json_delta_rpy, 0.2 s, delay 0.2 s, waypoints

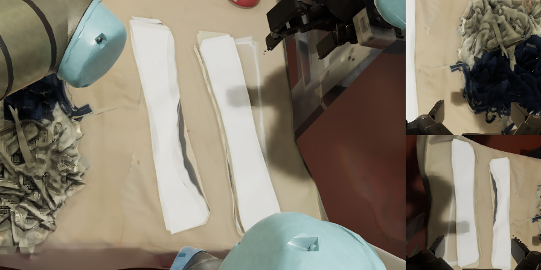R 413 -328 236, -2 20 -98, -5 98 21, 88. L 460 23 168, 0 0 -100, -10 99 1, 87. Camera 3 2 858, 39 -25 -89, -10 -97 23

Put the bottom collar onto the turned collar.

{"right": {"position": {"x": -6.5, "y": 6.3, "z": -126.5}, "rotation": {"roll": -4.1, "pitch": -0.2, "yaw": 1.5}}, "left": {"position": {"x": 0.0, "y": 0.6, "z": 0.1}, "rotation": {"roll": 0.2, "pitch": -0.1, "yaw": 0.0}}}
